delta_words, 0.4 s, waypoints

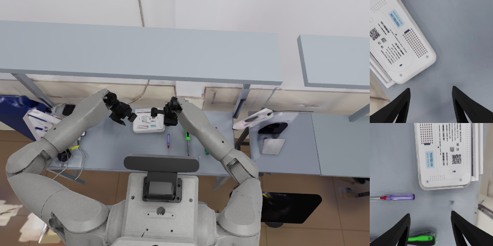R -70 1241 530, -28 96 1, -1 -1 100, 53. L -288 1238 529, 25 96 -14, -51 1 -86, 53. Camera 1372, 2 92 38, 100 -2 0

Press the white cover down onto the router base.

R right 2 down 1 tipaway 0 open 1 L left 6 ccw 1 tipleft 1 open 1
